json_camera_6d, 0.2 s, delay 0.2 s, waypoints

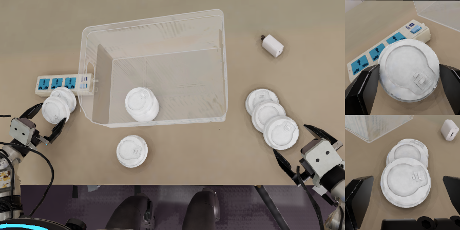R 261 56 611, -40 -57 71, 76 -64 -9, 81. L -328 -3 760, 49 -73 48, 84 55 -1, 70. Camera 705, -22 -26 -94
{"right": {"position": [0.261, 0.056, 0.611], "rotation": [-0.514, -0.506, -0.693, 0.760, -0.643, -0.094], "gripper": 0.081}, "left": {"position": [-0.328, -0.003, 0.760], "rotation": [0.257, -0.400, -0.880, 0.836, 0.549, -0.005], "gripper": 0.070}}

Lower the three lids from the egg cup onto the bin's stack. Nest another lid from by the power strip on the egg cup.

{"right": {"position": [0.262, 0.056, 0.611], "rotation": [-0.511, -0.505, -0.696, 0.760, -0.644, -0.090], "gripper": 0.082}, "left": {"position": [-0.280, 0.027, 0.690], "rotation": [0.432, -0.357, -0.828, 0.507, 0.856, -0.105], "gripper": 0.066}}
